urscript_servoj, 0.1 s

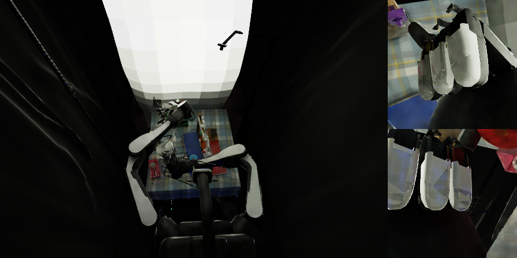R joints -19 -114 66 97 70 -161, 359 157 46, -10 32 -94, -96 -26 1, 42, tips 40 108 71, 45 44 84, 26 79 3, 39 82 -12, 57 74 -22. L joints 1 -98 101 41 78 65, 516 197 165, -50 60 -63, 82 8 -57, 50, tips 21 -111 82, 23 -39 88, 19 -76 14, 35 -76 4, 52 -75 -7. Camera -126 46 1162, 52 -3 -85, -4 -100 1
servoj([-0.3336, -1.9952, 1.1441, 1.7001, 1.2211, -2.8045]) # right
rq_move(139) # right
set_thumb([0.040, 0.108, 0.071]) # right
set_index([0.045, 0.044, 0.084]) # right
set_middle([0.026, 0.079, 0.003]) # right
set_ring([0.039, 0.082, -0.012]) # right
set_little([0.057, 0.074, -0.022]) # right
servoj([0.0142, -1.7171, 1.7679, 0.7077, 1.3554, 1.1397]) # left
rq_move(119) # left
set_thumb([0.021, -0.111, 0.082]) # left
set_index([0.023, -0.039, 0.088]) # left
set_middle([0.019, -0.076, 0.014]) # left
set_ring([0.035, -0.076, 0.004]) # left
set_little([0.052, -0.075, -0.007]) # left

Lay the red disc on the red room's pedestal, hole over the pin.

servoj([-0.3028, -1.9865, 1.1230, 1.7230, 1.2403, -2.8211]) # right
rq_move(191) # right
rq_move(104) # left
set_index([0.023, -0.040, 0.088]) # left
